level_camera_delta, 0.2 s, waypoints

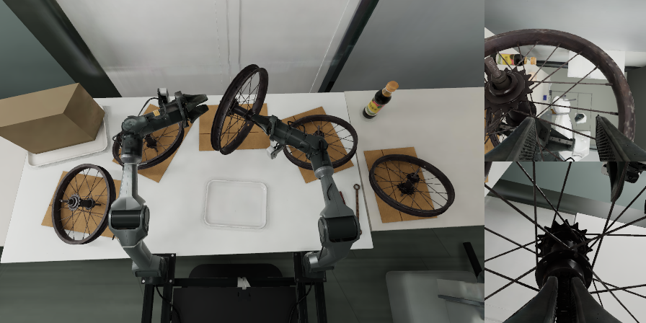R 59 831 456, -85 9 52, -17 -98 -11, 9. L -112 759 473, 89 7 45, 5 -100 7, 45. Camera 1193, 1 94 35, 100 -1 0

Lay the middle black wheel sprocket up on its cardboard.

R499458489507494505491 L500500500500499501499
